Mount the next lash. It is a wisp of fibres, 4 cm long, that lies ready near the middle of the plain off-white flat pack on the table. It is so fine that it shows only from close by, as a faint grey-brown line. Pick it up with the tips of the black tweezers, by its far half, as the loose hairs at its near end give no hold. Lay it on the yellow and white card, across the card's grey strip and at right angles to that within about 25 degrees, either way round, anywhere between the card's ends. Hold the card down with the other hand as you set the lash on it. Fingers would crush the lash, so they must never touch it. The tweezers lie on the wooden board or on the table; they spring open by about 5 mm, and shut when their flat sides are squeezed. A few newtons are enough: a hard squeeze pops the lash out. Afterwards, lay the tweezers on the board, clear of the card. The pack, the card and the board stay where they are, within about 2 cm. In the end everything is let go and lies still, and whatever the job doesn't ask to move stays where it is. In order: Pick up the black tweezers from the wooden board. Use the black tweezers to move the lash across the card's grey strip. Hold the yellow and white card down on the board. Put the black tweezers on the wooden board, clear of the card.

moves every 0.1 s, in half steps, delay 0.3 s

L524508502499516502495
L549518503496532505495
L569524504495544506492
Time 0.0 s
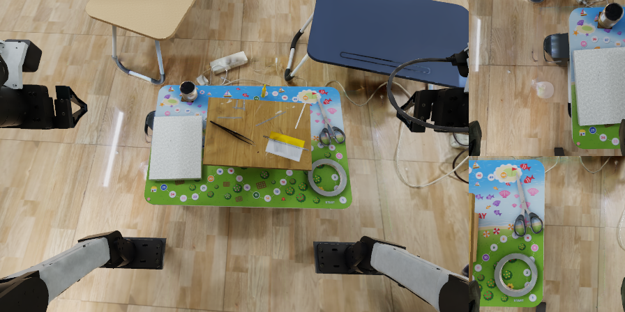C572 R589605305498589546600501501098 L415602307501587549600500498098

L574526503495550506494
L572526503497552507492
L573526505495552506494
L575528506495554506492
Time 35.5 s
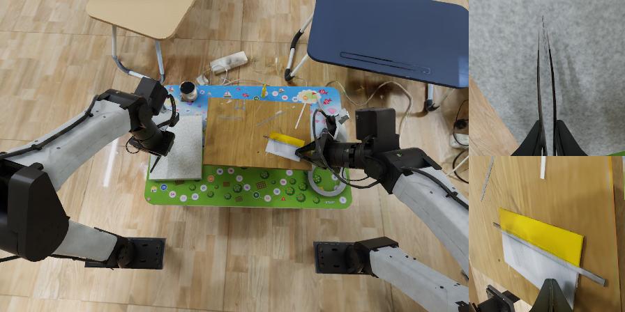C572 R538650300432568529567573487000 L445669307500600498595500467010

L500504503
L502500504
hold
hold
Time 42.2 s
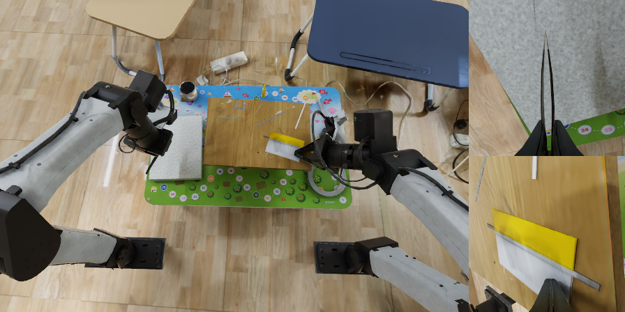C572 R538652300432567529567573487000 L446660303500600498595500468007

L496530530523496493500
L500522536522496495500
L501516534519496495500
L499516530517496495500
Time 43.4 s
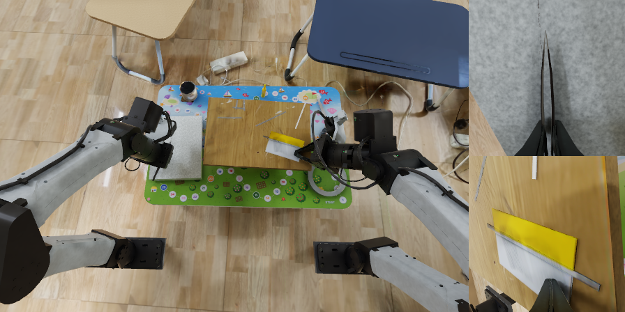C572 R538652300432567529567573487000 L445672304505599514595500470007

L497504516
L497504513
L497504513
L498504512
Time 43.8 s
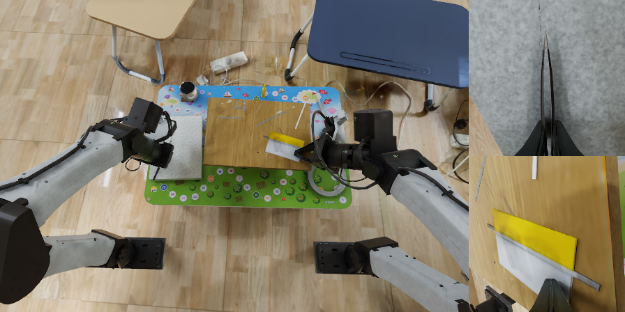C572 R538652300432567529567573487000 L445672304505599515595500470007

L499506507
L500506503
hold
hold
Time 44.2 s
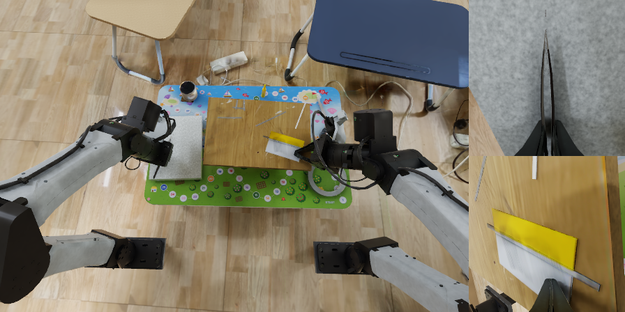C572 R538652300432567529567573487000 L445672306506598517596500471007

hold
hold
L498500499499500502514
hold
L498500499499500502496
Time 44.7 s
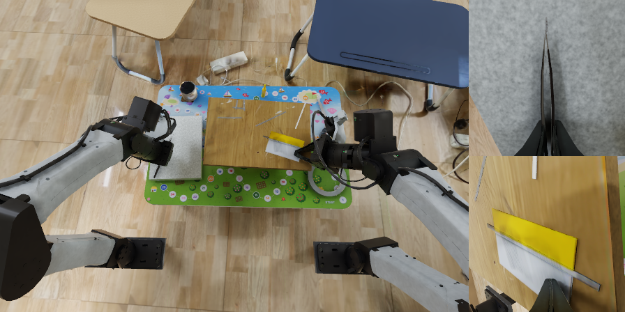C572 R538652300432567529567573487000 L445673306506598517596500471007

L500498500499500502489
L500498500500500500495
hold
hold
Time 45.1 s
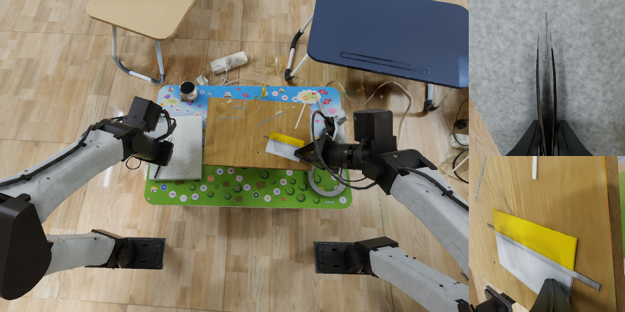C572 R538652300432567529567573487000 L445673306506598517596500471012

hold
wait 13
L499498502500500500495
L500498500500500500495
L500498500500500500495
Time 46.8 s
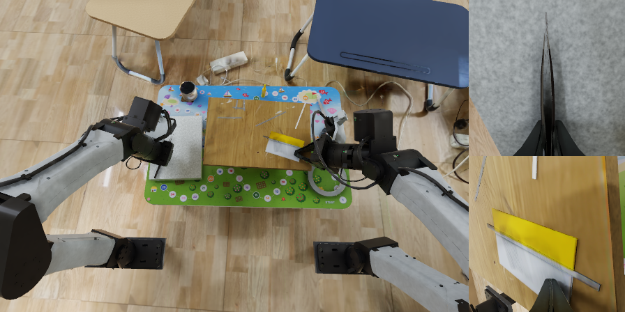C572 R538652300432567529567573487000 L445673306506598517596500471009

L500500503500500500495
L500500503502500501495
L500500503502500501509
hold
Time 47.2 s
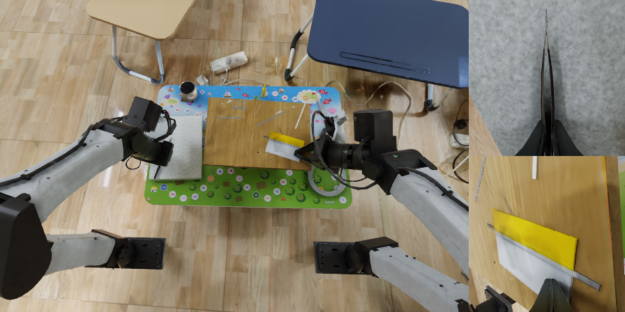C572 R538652300432567529567573487000 L445673306505599516596500471007

hold
hold
L500500500500500500514
hold
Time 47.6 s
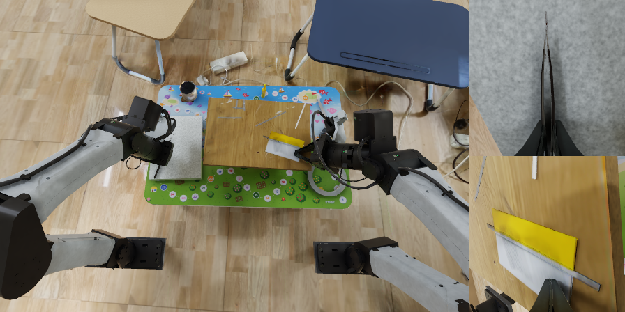C572 R538652300432567529567573487000 L445673306505598516596500471007

L500500500500500500496
L501500498500500500490
hold
hold
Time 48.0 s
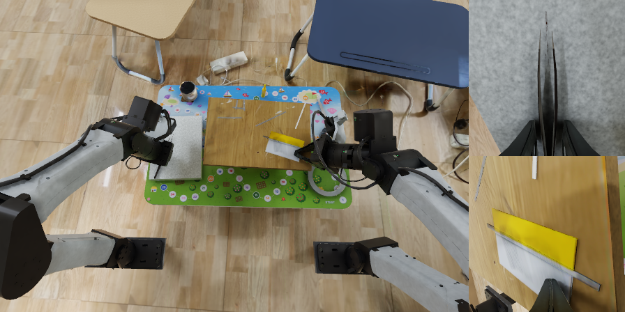C572 R538652300432567529567573487000 L445673306505598516596500471018

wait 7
L500494500486500504500
L500486500474500507500
L500482503461500510500
L498486493453500514500
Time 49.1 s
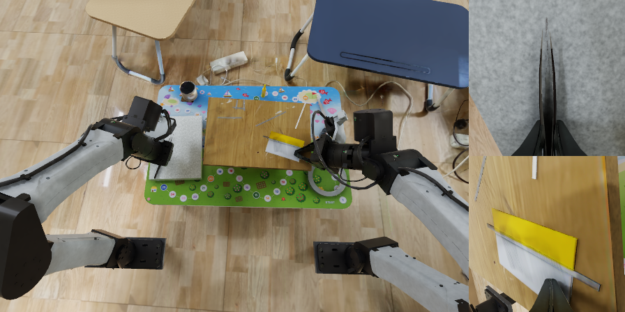C572 R538652300432567529567573487000 L445673306505599516596500471010

L494498475460500512500
L489506463468500508500
L488510460478500505500
L491508473483500505500
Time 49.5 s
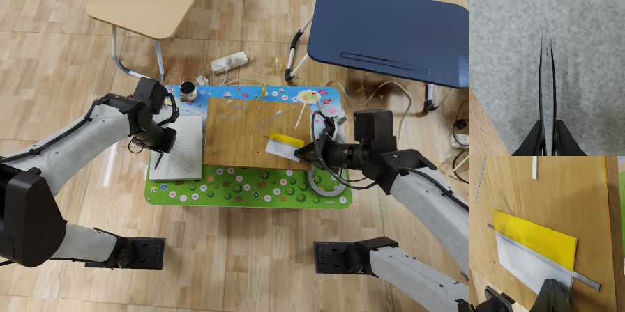C572 R538652300432567529567573487000 L447669312502600506596500471010

L495508481488500503500
L497508485490500502500
L498508490492500501500
L499504494
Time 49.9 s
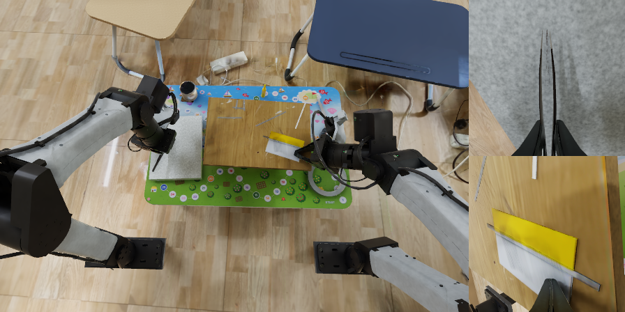C572 R538652300432567529567573487000 L446669309500600498596500471010

hold
hold
hold
hold
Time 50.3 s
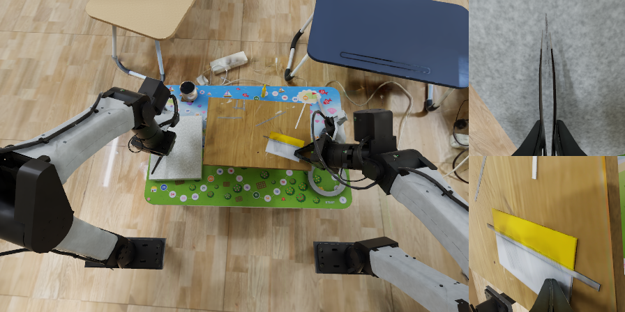C572 R538652300432567529567573487000 L445670307498600494596500471010

hold
L499504502
L500506503
L500510503
L500512503
L502510504
L502508504
L502508501
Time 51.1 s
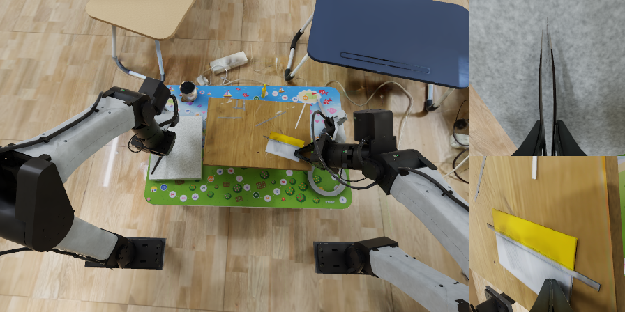C572 R538652300432567529567573487000 L445670307498600493596500471010

L502506501
L502506501
L500506500
L500506497
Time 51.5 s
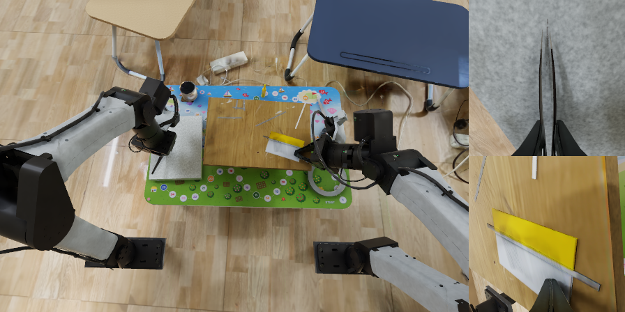C572 R538652300432567529567573487000 L445670307498600494596500471010

L498506496
L499506494
L498502496
hold
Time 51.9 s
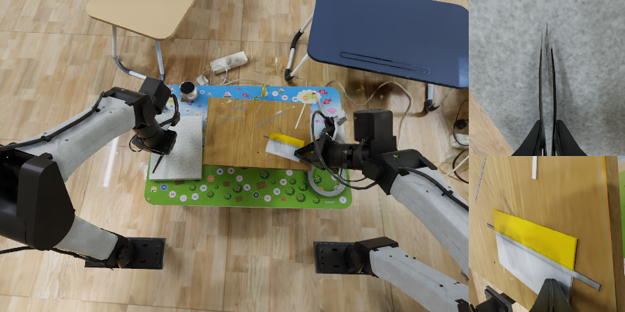C572 R538652300432567529567573487000 L446671308499600495596499471010

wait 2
L498502499
hold
L498504499500500500495
L500504500500500500495
L500504500500500500495
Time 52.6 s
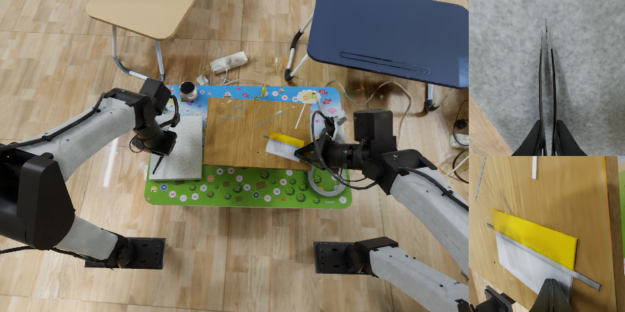C572 R538652300432567529567573487000 L445671307499600494596499471010

L500504500500500500495
L501504498500500500495
L501504498500500500509
hold
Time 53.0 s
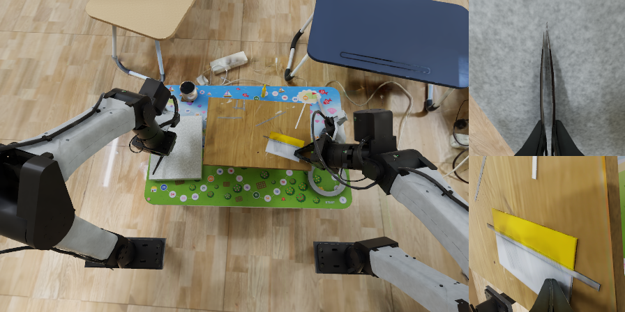C572 R538652300432567529567573487000 L445671307499600494596499471007

hold
hold
hold
hold
hold
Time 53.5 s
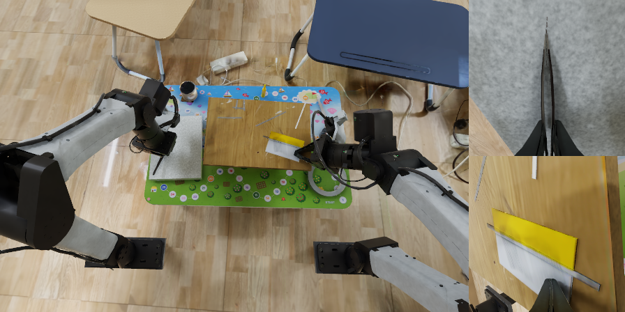C572 R538652300432567529567573487000 L445672307499600494596499471007

L500492500
L500486500
L503476500
L506464499
L511452499
L517442501
L517448504
L513458503
L506466502
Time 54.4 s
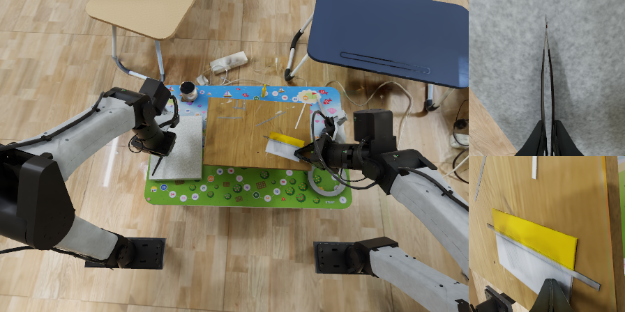C572 R538652300432567529567573487000 L445670306498600492596499471007

L505468507506498499500
L508468509508500499500
L507472511508500499500
L503482505
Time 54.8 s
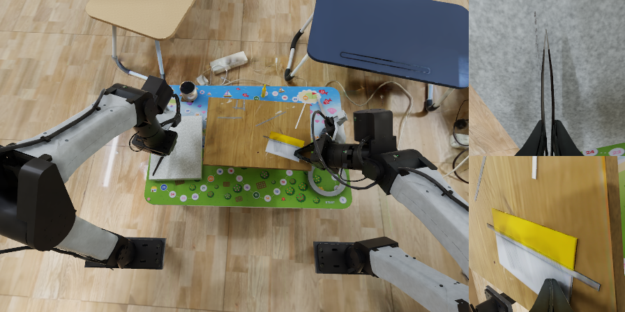C572 R538652300432567529567573487000 L446668306498600491596499471007

L499492502
hold
hold
hold
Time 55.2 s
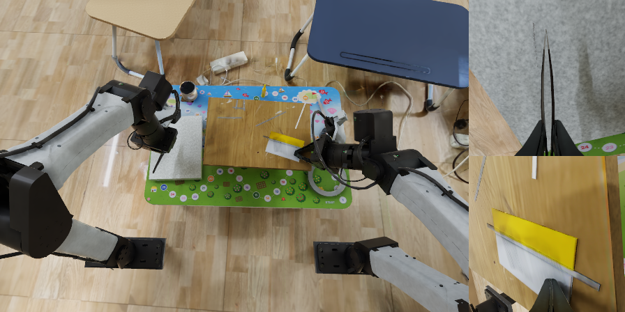C572 R538652300432567529567573487000 L448664307499600494596499471007

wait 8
L497514507507500498500
L494524511511500496500
L491528511512500497500
L491526508511500496500
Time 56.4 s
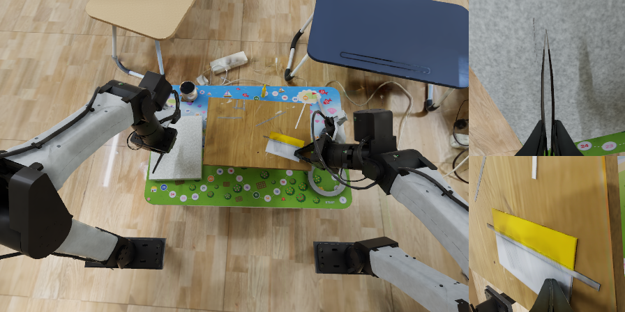C572 R538652300432567529567573487000 L448664307499600494596499471007

L491522511512500497500
L488522511512500497500
L491520508510500498500
L491520508507500498500
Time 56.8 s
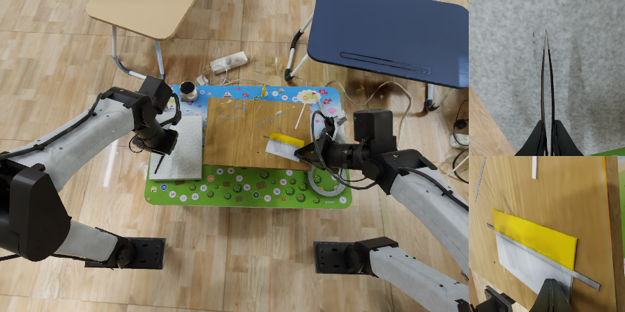C572 R538652300432567529567573487000 L448668308500600499596499471007

L492520507506502499500
L493518502
L491514498
L491512498
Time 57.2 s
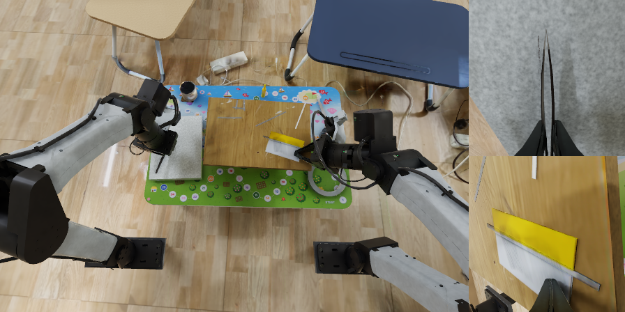C572 R538652300432567529567573487000 L447670309502600503596499471007

L491510495
L491510495
L491510492
L491508495
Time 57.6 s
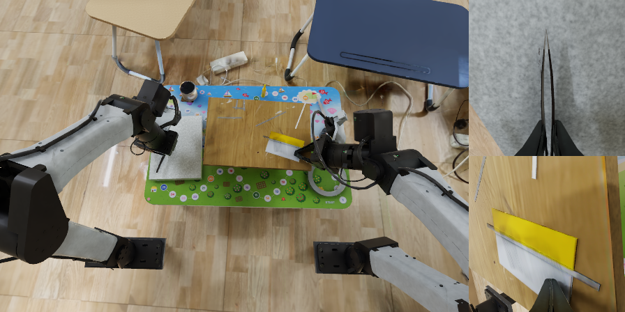C572 R538652300432567529567573487000 L447671310502600504596499471007

L496504499
hold
hold
hold
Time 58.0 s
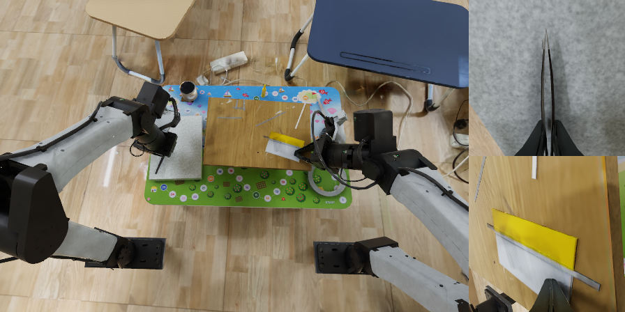C572 R538652300432567529567573487000 L446672309501600504596500471007

hold
hold
L501500498500498500514
hold
L500500500500498500496
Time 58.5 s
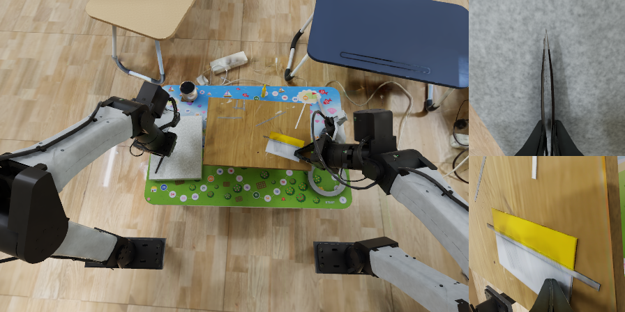C572 R538652300432567529567573487000 L446672309501600504596500470007

L500500500500500500490
hold
hold
hold
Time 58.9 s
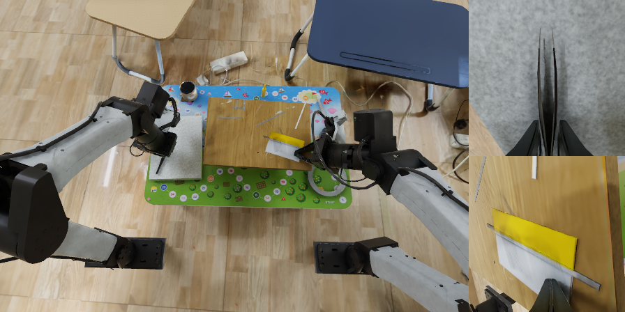C572 R538652300432567529567573487000 L446672309501600504596500470012

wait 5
L500500500500500500510
L500500500500500500510
L500500500500500500506
L500500500
hold
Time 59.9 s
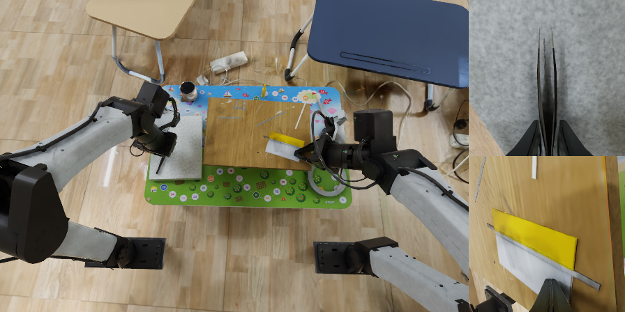C572 R538652300432567529567573487000 L446672309501600504596500470017

hold
L500502500504500498500
L500506500508500496500
L500508500514500496500
L502506507518500494500
L504504511514500496500
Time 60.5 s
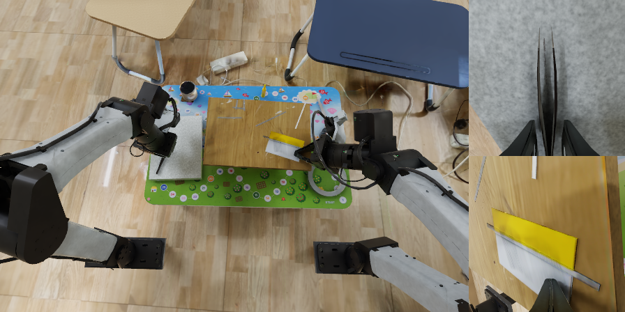C572 R538652300432567529567573487000 L446672309502600505596500470020

L504500514511500496500
L504498514507500498490
L504500508504500498490
L502500504501500498495
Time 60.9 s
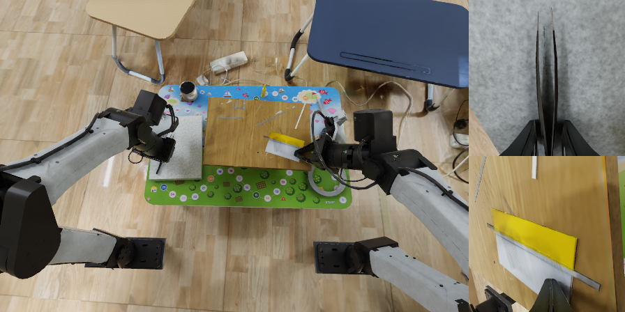C572 R538652300432567529567573487000 L446673307503599510596500470020

L502500504
hold
hold
hold
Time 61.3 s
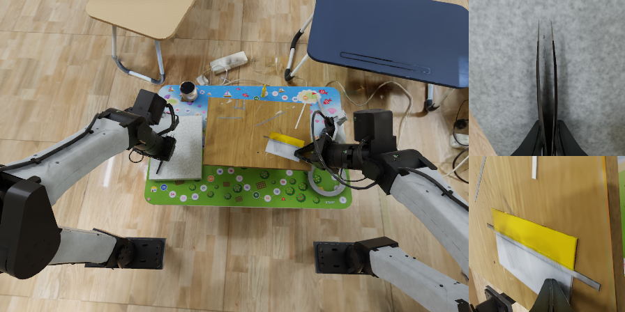C572 R538652300432567529567573487000 L446673308504599511596500470011

hold
hold
hold
L499500502500500500509
L499500502500500500509
L500500503500500500505
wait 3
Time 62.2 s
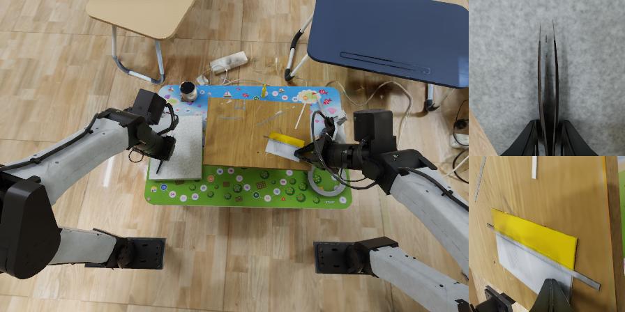C572 R538652300432567529567573487000 L446673309504599512596500471019

L502500501500500500491
L502500501500500500491
L502500501500500500495
hold
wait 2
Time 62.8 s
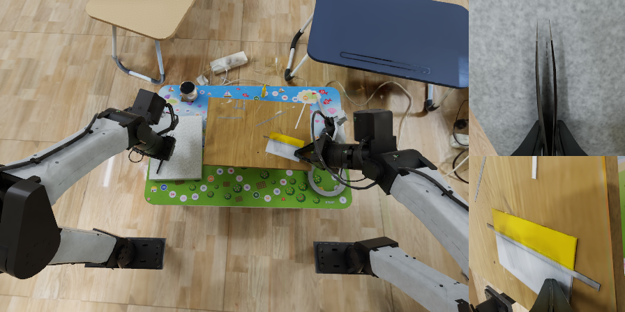C572 R538652300432567529567573487000 L446673309504599512596500471011

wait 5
L500500500500500500510
L500498500500500500510
L501500506500500500506
L502500510
L502500510
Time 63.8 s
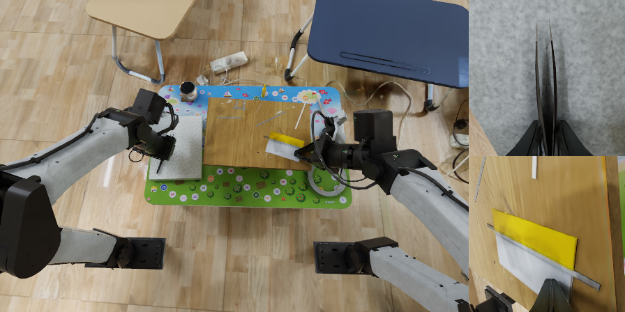C572 R538652300432567529567573487000 L446673309504599512596500471017

L502502504
hold
hold
hold
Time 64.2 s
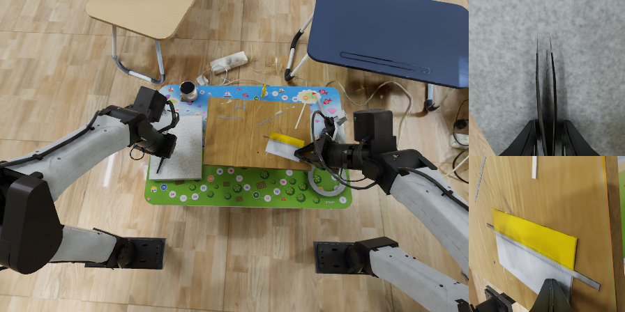C572 R538652300432567529567573487000 L446673311504599512596500471020

L498502499499500502490
L498502499499500502490
L500502497500500500494
hold
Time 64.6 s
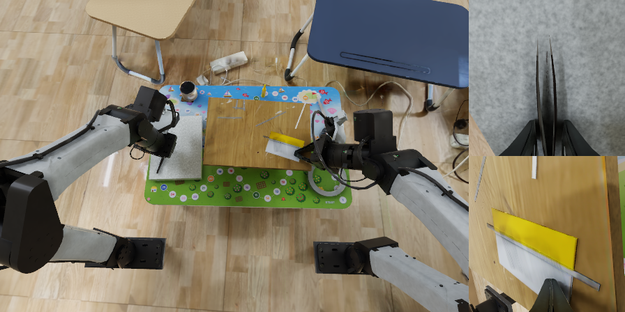C572 R538652300432567529567573487000 L446673311504599512596500471018

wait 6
L498496496493500502500
L499492492488500503500
L499492492482500506500
L501492493477500507500
L499498489481500505500
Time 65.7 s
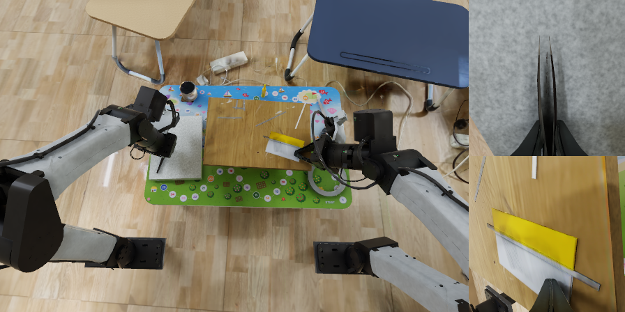C572 R538652300432567529567573487000 L446673311504599512596500471011

L497502488486500504500
L497504485490500502500
L498504490493500502500
L498504493493500502500
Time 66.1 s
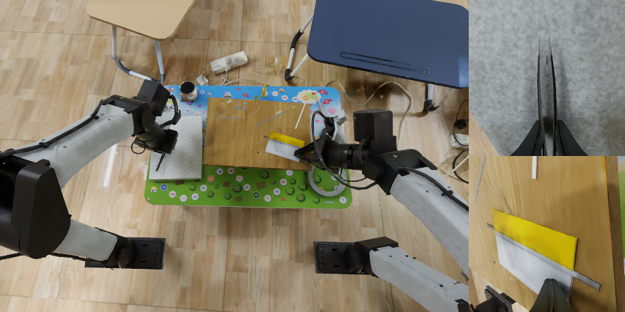C572 R538652300432567529567573487000 L447672311502600505596500471011

L498504493493500502500
L498504493493500502500
L499502494
L499502494
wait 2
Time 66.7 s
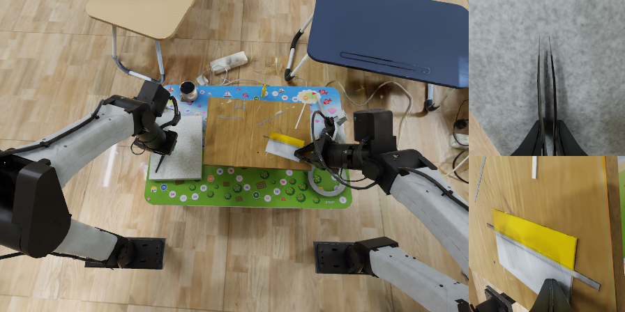C572 R538652300432567529567573487000 L446673310501600504596500471011

hold
hold
hold
hold
